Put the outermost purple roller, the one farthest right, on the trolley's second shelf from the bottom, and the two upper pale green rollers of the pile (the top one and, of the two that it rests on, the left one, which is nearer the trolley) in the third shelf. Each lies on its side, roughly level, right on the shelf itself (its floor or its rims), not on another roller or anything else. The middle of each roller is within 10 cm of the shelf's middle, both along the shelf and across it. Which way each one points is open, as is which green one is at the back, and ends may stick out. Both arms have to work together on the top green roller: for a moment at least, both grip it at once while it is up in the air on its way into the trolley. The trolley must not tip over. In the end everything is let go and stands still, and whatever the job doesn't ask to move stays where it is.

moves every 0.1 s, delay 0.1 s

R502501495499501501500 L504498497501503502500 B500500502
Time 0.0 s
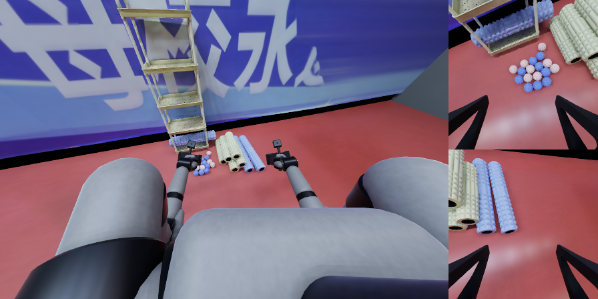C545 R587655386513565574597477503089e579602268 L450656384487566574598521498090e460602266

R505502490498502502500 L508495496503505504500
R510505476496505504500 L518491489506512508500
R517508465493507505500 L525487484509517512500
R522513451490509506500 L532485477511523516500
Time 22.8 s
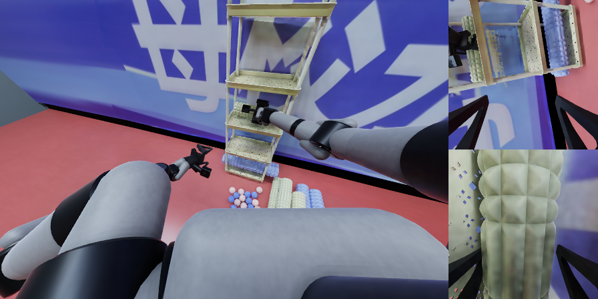C546 R552602434503550587520415549090e569552310 L482623360566537565474593474090e416573257

R497497493
R495492485
R497489478
R498485467498504503500
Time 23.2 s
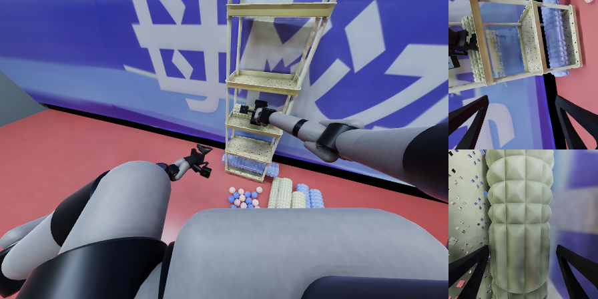C546 R548601429502551586520416550090e574552308 L482623360566537565474593474090e416573257

R500483458496507505500
R503485449494510509500
R506490444491512512500
R517504443488510516500
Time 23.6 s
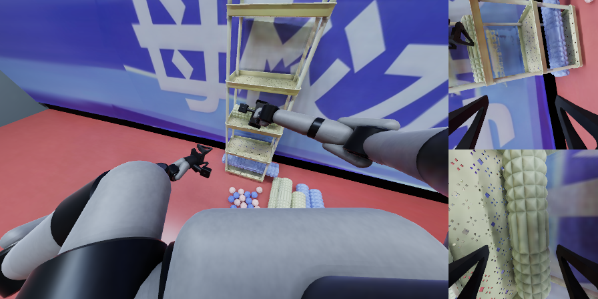C546 R545595411504558581534423554090e588550302 L482623360566537565474593474090e416573257

R525516443486508518500
R538529445484505519500
R543537448484502520500
R545541451483502521500
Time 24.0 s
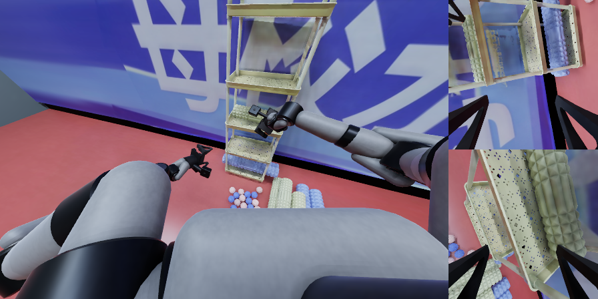C546 R553599389491572569556447563090e604551290 L482623360566537565474593474090e416573257

R545542451482503521500
R541541454482505521500
R540541456482507520500e520492465
R538542459482511518500e514495473
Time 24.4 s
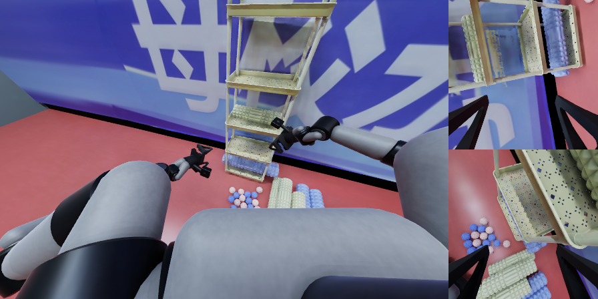C546 R568614372469580552571482569090e617548274 L482623360566537565474593474090e416573257

R538544460482514516500
R537545462483518514500
R539543466484521512500
R538541470486525509500
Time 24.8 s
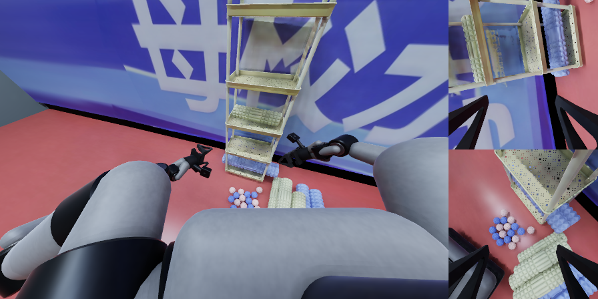C546 R581630357459582540583516553090e621547266 L482623360566537565474593474090e416573257

R539541471488527506500
R537541471489528505500
R537542470489528504500
R537541470489528504500
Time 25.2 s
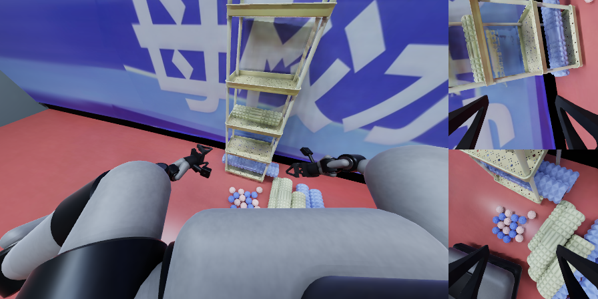C546 R594645347464584541593532516090e621548262 L482623360566537565474593474090e416573257

R536540471490528504500
R533536473491525502500
R528532476492522502500
R517522484495516502500
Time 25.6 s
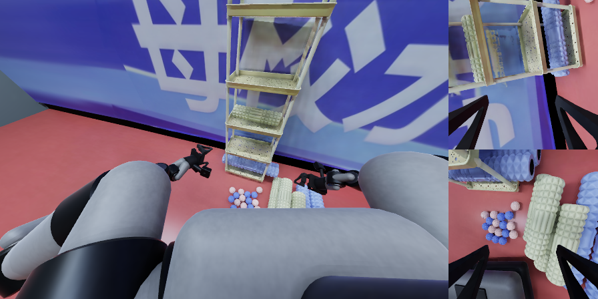C546 R608659337474588541590537478090e621552260 L482623360566537565474593474090e416573257

R511515489496510501500
R505508494498505500500
R504504497
R503502498
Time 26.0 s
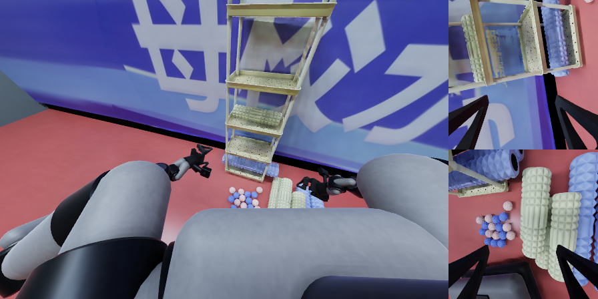C546 R611663334478589541586537466090e621555259 L482623360566537565474593474090e416573257

R502502498
R502502497
R502502497
R502502498
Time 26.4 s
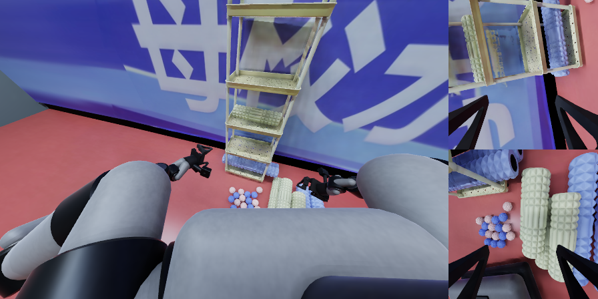C546 R611664333478589541586537466090e621555259 L482623360566537565474593474090e416574257

hold
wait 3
R500507499e500507500 L500507500e500508500
R500514500e500514500 L500514500e500515500
R499519500e500519500 L500518500e499520501
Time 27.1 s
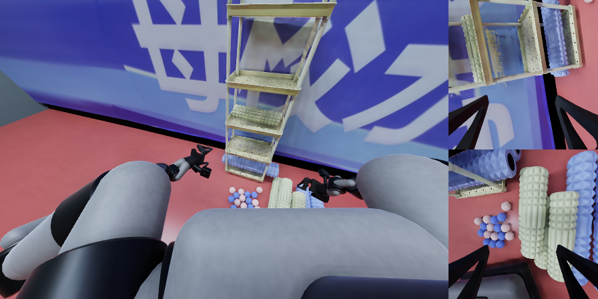C546 R612666333479589541586536465090e621556259 L482625360566538565473593473090e416574257

R496518501e502519500 L501518500e496521501
R497519502e503521501 L501519501e495524502
R499520503e503522501 L500521501e496525502
R499520502e503521501 L501519501e495524502
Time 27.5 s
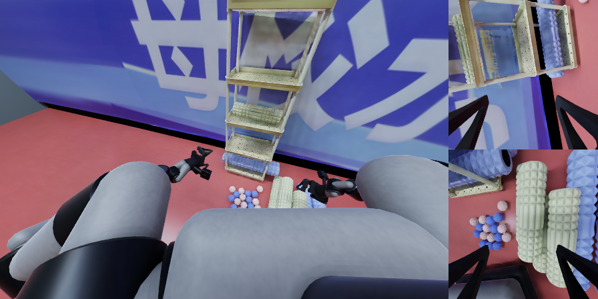C546 R612670331479589540586536464090e620561258 L482629359566538565473592473090e416578256

R499521501e503522501 L500521501e495526502
R499521501e503522501 L500522501e495526501
R498519502e503521501 L501520501e495524502
R498521503e503522501 L500521501e494525502
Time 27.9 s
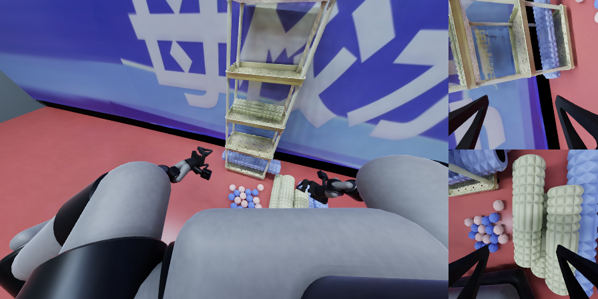C546 R612671327479589540586536464090e620561254 L482630355566538565474592473090e417579252

R499521503e503523501 L500522501e495526501
R498514503e503516501 L500514501e494519501
R498508502e504510501 L501509501e494514502
R498503502e504505501 L501505500e494509502
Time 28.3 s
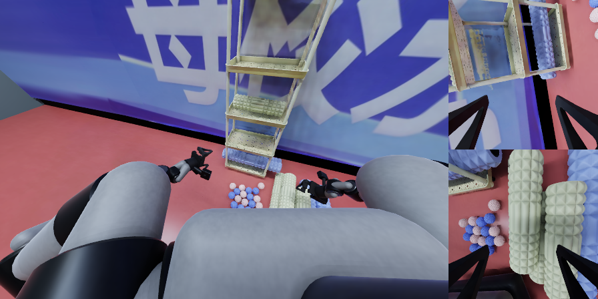C545 R609667333480589540586536463090e616557259 L479626362567538564473592473090e413575260

R499502502e504504501 L501503500e493508502
R499502502e504504501 L500503501e493508502
R499504503e503505501 L500505501e494509501
R498503502e502505501 L500503502e496507501
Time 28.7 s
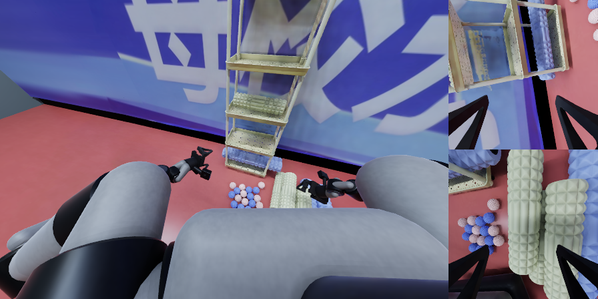C546 R613672330479589540586536464090e621562257 L483631357566538565474592473090e418580254

R498501503e502503501 L500502501e496506501
R499502503e502504501 L500502501e496506501
R499501505e503504501 L501502502e495507502
R499501504e503504501 L500503502e495507502
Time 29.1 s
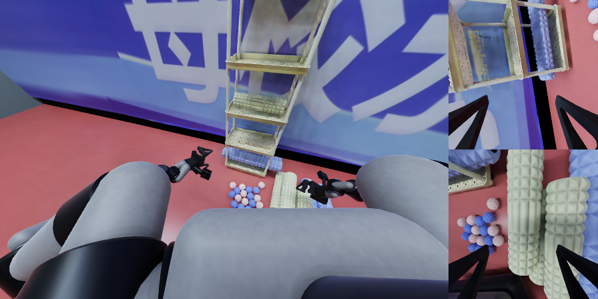C546 R612672330479589540586536464090e621562257 L483631357566538565474593473090e418580254

R499502503e503504501 L499503501e494507501
R499504501e503504501 L500503501e494507501
R499504501e504505501 L500504501e494508502
R498502501e504503501 L500503500e493507502
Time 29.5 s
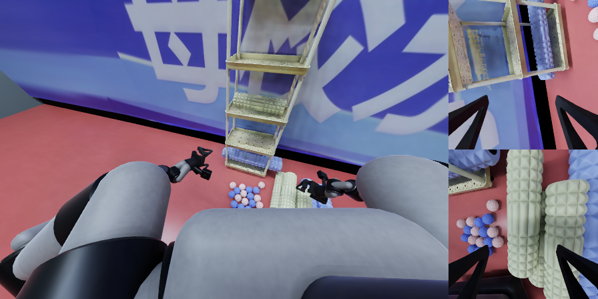C546 R613673330479589540586536464090e621563257 L483632358566538565474592473090e419581254

R499502502e503503501 L500503500e494507501
R499500503e502502501 L500500502e496504501
R500497505e502500501 L501498502e496503501
R499497504e502500501 L501498502e496503501
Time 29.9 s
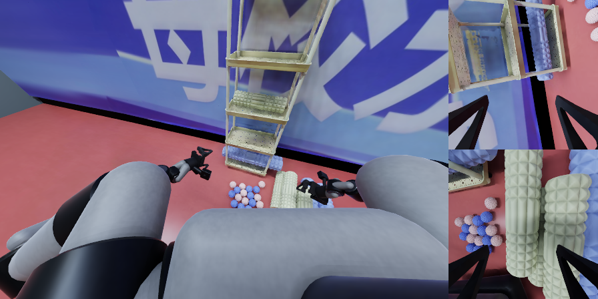C545 R605665333479589539586536464090e614555260 L476624361566538565473592472090e411573258

R499498504 L500497502
R500499503 L500499502
R500500502
hold
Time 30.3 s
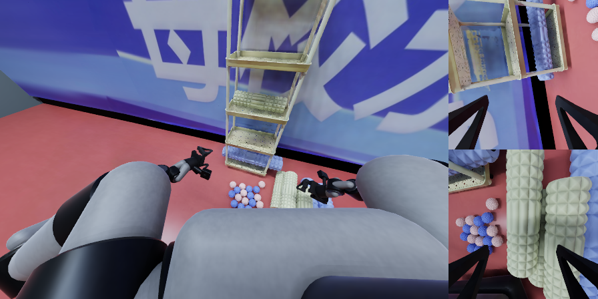C545 R605664333479589540586536465090e614555260 L476624361566538565473593473090e411573258

hold
hold
R498507503
R496512505499500499500
R492526510498501496500
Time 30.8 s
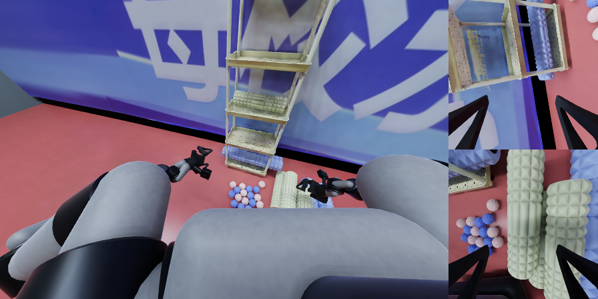C545 R605665335479589540586536465090e613557261 L476623361566538565473593473090e411573258

R489537513497502494500
R484541517497502495500
R482541517497502496500
R487534516497501495500
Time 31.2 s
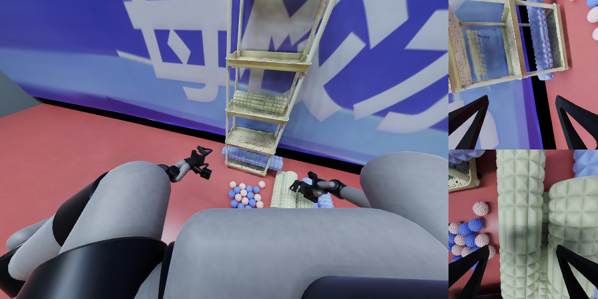C545 R602678339487592537588528462090e606570265 L476623361566538565473593473090e411573258

R490529514497501495500
R492524512498500495500
R494522511498500495500
R494517507498500497500e481507520
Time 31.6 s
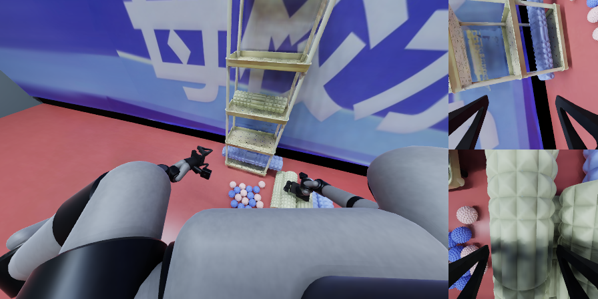C545 R600689344495594534590520460090e597579272 L476623361566538565473593473090e411573258

R494512505
R495505505
R498502504
R499501502500500499460
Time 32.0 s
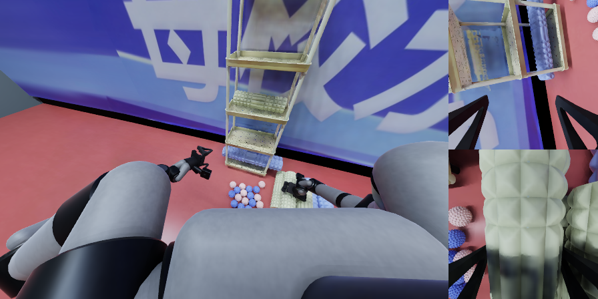C545 R599692345496595532590517460090e592581277 L476623361566538565473593473090e411573258

R500501501500500499460
R499502501500500500460
R499502500500500500460
R499501501500500500460
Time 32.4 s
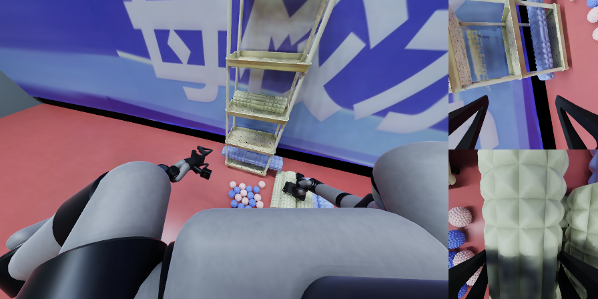C545 R599692345497595532590517460074e592581277 L476623361566538565473593473090e411573258

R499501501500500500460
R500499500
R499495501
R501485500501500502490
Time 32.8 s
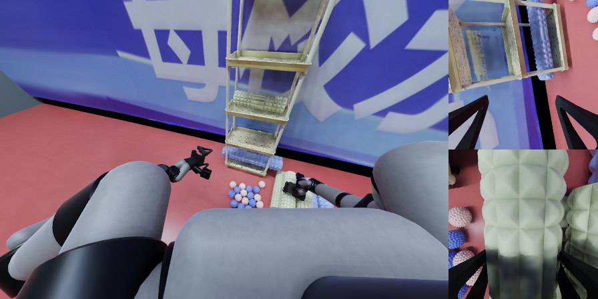C545 R599692346497595532590517460074e593580277 L476623361566538565473593473090e411573258

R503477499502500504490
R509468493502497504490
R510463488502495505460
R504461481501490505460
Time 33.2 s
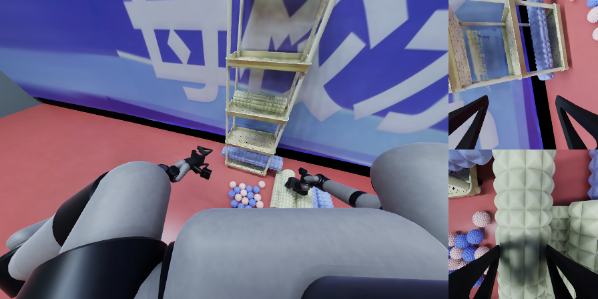C545 R598680348490592537590525463050e600574273 L476623361566538565473593473090e411573258

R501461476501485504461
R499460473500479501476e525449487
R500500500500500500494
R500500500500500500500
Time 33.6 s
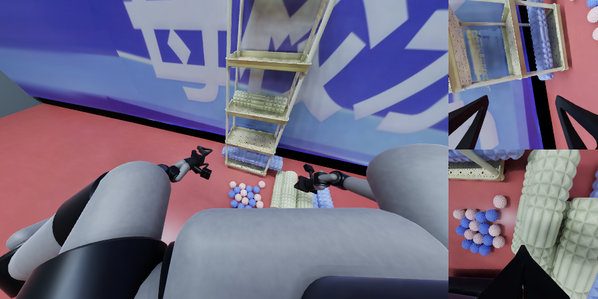C545 R597666342479591536593530480000e610559267 L476623361566538565473593473090e411573258

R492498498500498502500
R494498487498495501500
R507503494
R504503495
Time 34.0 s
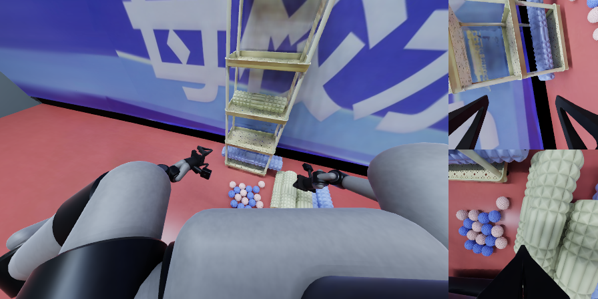C545 R601669342477590537593531481000e617563266 L482627360566538565473593473090e417577257

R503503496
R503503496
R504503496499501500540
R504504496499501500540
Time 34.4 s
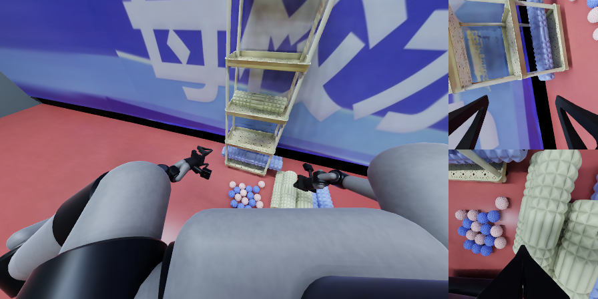C545 R602669341478590537593531481004e617563266 L482627360566538565473593473090e417577257

R506507495498503500540
R506510494498505500540
R508512493498507500540
R507513492497508500534
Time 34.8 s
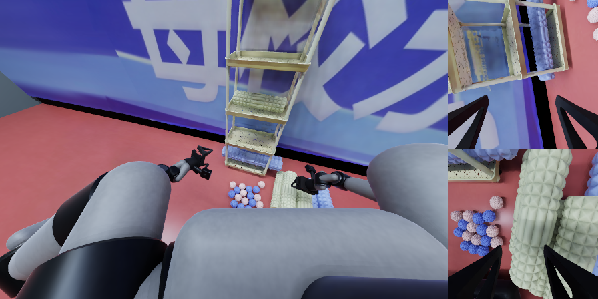C545 R605671340480591536593530477064e617563266 L482627360566538565473593473090e417577257

R509514492497509500518
R509514494497509500506
R507513494498507500500
R505511495498506500500e497503504
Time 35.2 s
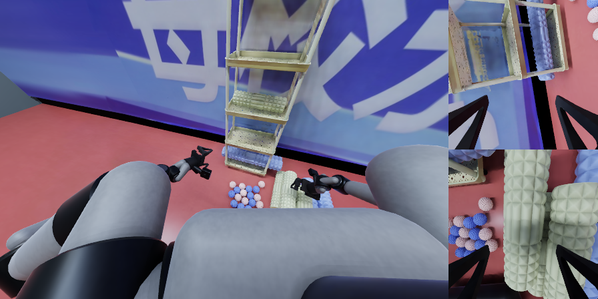C545 R609675337484592535590528466089e616566265 L482627360566538565473593473090e417577257

R503508496498504500500e497500505
R502505498499503500500
R500499506
R499499504
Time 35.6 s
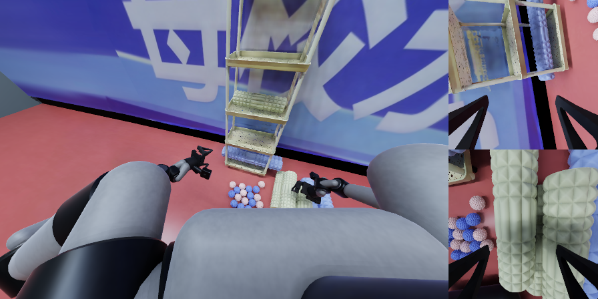C545 R610678334486593533588527461089e615566266 L482627360566538565473593473090e417577257

R499500503
R499500503
R499500503
R499500502
hold
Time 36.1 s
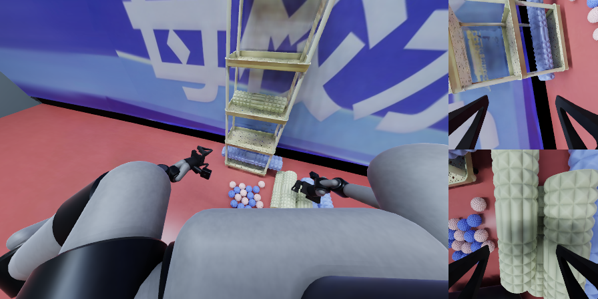C545 R610678335486593533588528461089e615566266 L482627360566538565473593473090e417577257

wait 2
R498504503500500499500
R497507506499500498500
R493515511498499496500
R490521515498499494500
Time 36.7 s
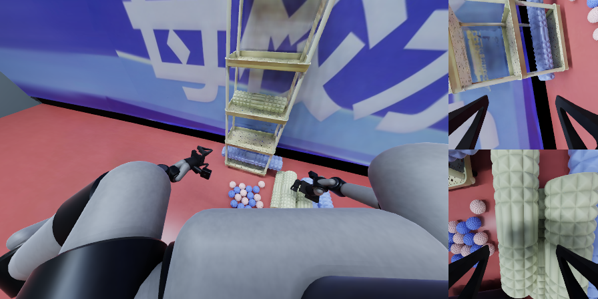C545 R610680337488594533588525460089e613569268 L482627360566538565473593473090e417577257

R486525515498499495500
R485526513497499495500
R491525510497499495500e474517524
R493524509497499495500e473513525
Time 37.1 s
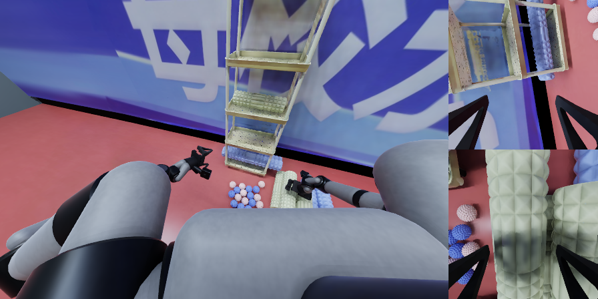C545 R607689342497595530590516459089e605577274 L482627360566538565473593473090e417577257

R494521510498499496500
R494519510499499497500
R494516504
R493511502499499500500
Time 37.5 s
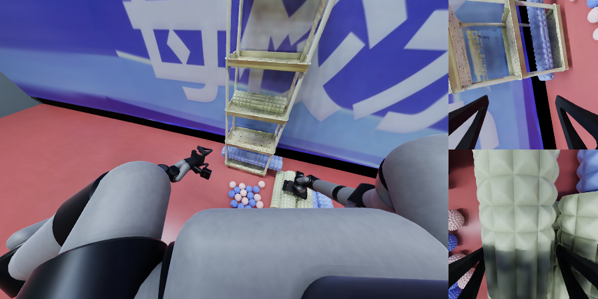C545 R607696345504596527591508459089e595582282 L482627360566538565473593473090e417577257

R495506501
R497503501e495499506
R498502500499499501460e497499505
R498502499499499501460
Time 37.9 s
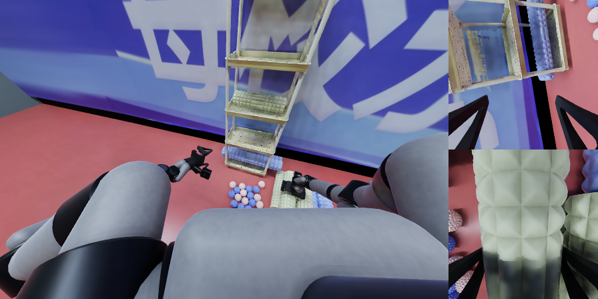C545 R606698346504596527591507459083e592583285 L482627360566538565473593473090e417577257

R498502500500500501460
R499502499500500501460
R499502499500500501460
R499502499500500500460
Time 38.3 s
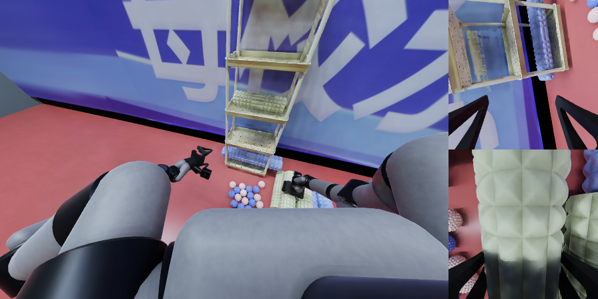C545 R606698346504596526591507459074e591582285 L482627360566538565473593473090e417577257

hold
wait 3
R500498500
R500496500
R500487499501500502490
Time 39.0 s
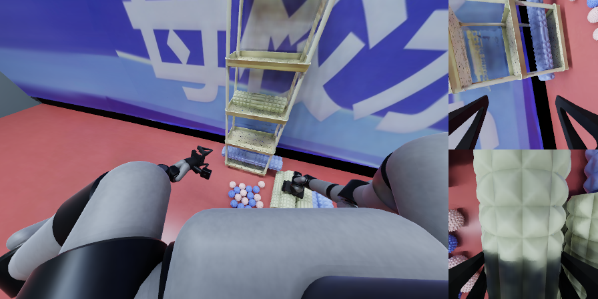C545 R605697346503596527591508459074e593582285 L482627360566538565473593473090e417577257

R503480498501500503490
R508469496502498504490
R511461496503497505490
R508455492504492506490e536457484
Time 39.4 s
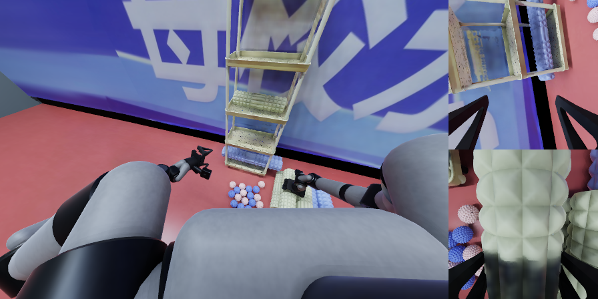C545 R603689345495596529591516462074e602576279 L482627360566538565473593473090e417577257

R506451489504487506490e532450486
R504447489505481504490
R502445490505477503490
R500454488504478501490
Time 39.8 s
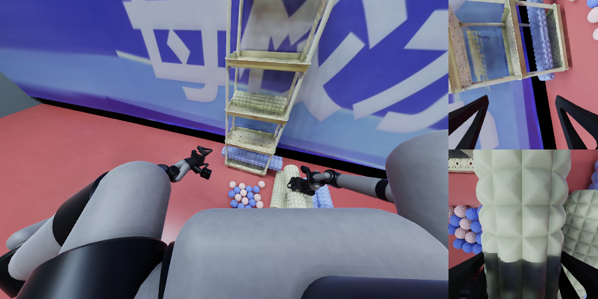C545 R601671339480593530595526483074e614559273 L482627360566538565473593473090e417577257

R499462486502481501490
R500474490501486500490
R501482496501491500490
R501491500502496500490
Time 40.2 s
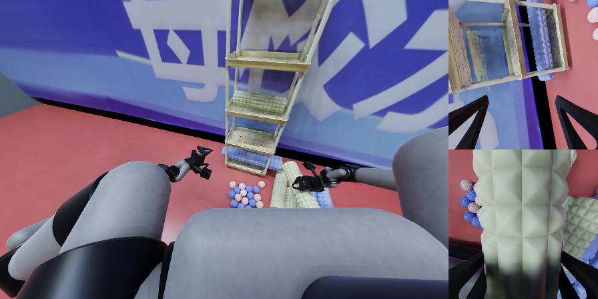C545 R600659334472592526596528507074e618546269 L482627360566538565473593473090e417577257

R500495501
hold
R500499502
R500498502
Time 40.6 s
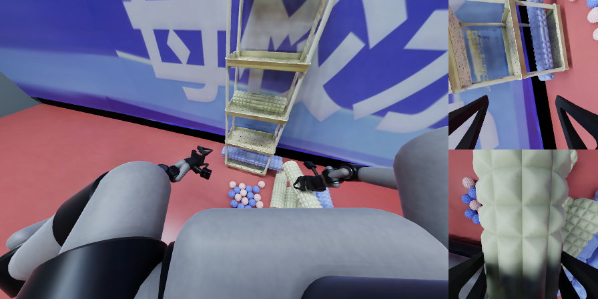C545 R600657333471592526596528509074e618544268 L482627360566538565473593473090e417577257

R500498502
R500499502
R500499502
hold
hold
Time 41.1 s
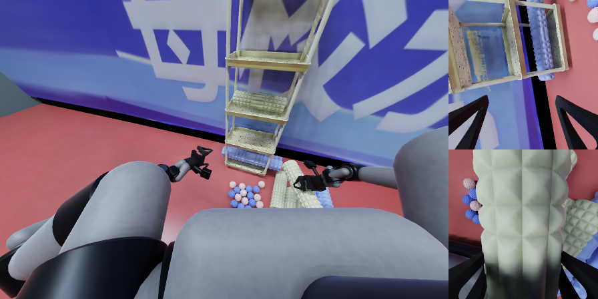C545 R600657333471592526596528509074e618544268 L482627360566538565473593473090e417577257

hold
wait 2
R496492501501497500490
R492483502502494500490
R485463506505487501490
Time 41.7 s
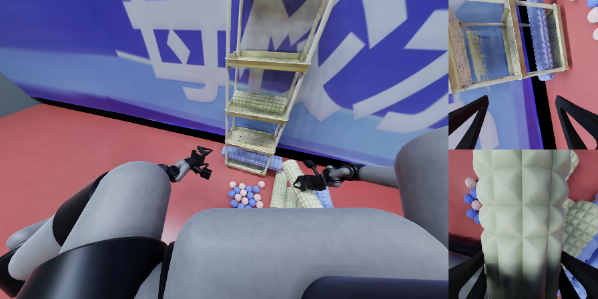C545 R599655333470592526595528512074e619542267 L482627360566538565473593473090e417577257

R480449507507481501490
R478440509508479500490
R479438510508479499490
R481438511506480499490
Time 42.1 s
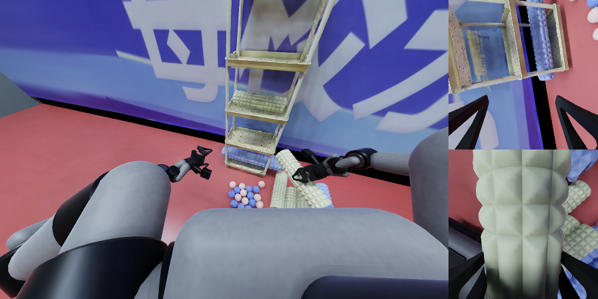C545 R589634336461588526588527539073e619530263 L482627360566538565473593473090e417577257

R483438514504480498490
R486437521502481496490
R486435525502482496490
R482440529503485494490
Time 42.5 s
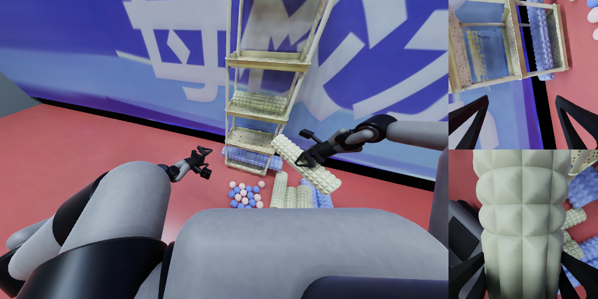C545 R583610342457589518574523563074e618521262 L482627360566538565473593473090e417577257

R477446531503487493490
R472454537505490490490
R471459543507492488490
R471464545509495486490e484513542
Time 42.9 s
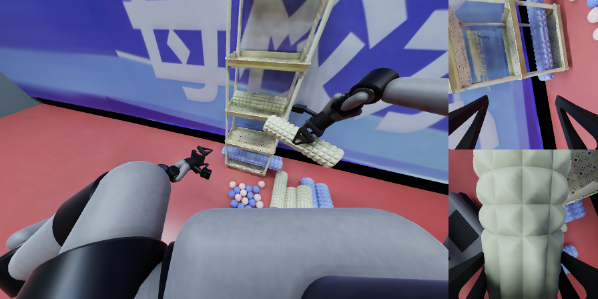C545 R575589354466593516565511575073e615519269 L482627360566538565473593473090e417577257

R470466545510496486490e479511543
R467477545513499485490
R465487544516501484490
R465492546520503482490
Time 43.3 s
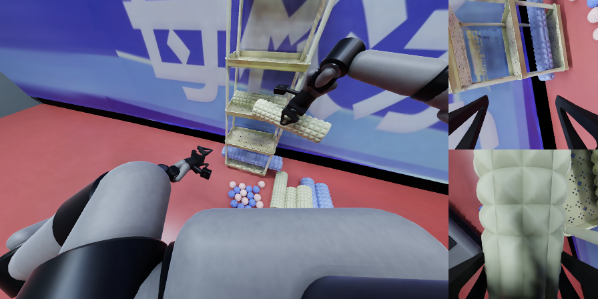C545 R564577372486594529562485577074e607523285 L482627360566538565473593473090e417577257

R465491546521504483490
R465493546522504483490
R465496544521504483490e455520535
R465496544521504483490e450516531
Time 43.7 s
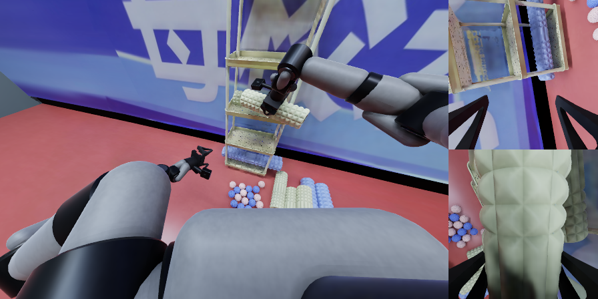C545 R552573390511582557557448564074e593531300 L482627360566538565473593473090e417577257

R465494543520504482490
R463488545522501483490
R463491542520499484490
R473494535513493488490
